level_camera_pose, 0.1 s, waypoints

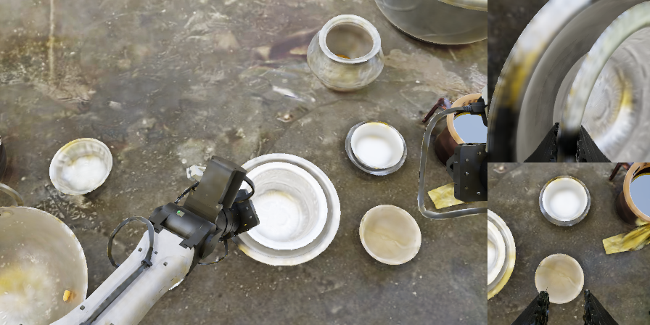R 297 518 232, -2 87 49, 100 1 4, 26. L 1 746 238, 36 86 36, 86 -46 24, 11. Camera 825, 0 91 42, 100 0 0
R574629308498587549600501504026 L500686309536586536586454524011

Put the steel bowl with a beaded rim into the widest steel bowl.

R574629308497587549600501504026 L500688309536587534586455524000
